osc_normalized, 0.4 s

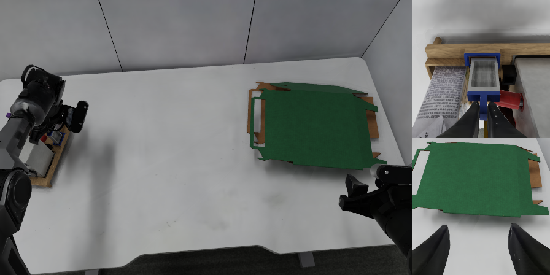R 197 -322 264, 77 -5 -63, -7 -100 0, 49. L 437 379 108, 8 41 -91, -98 22 1, 5. Camera 12 -15 845, 45 -2 -89, -5 -100 0

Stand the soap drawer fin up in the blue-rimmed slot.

[0.000, 0.000, 0.000, 0.000, 0.000, 0.000, -0.01, -0.007, -0.001, -0.067, 0.000, 0.000, 0.000, 1.00]
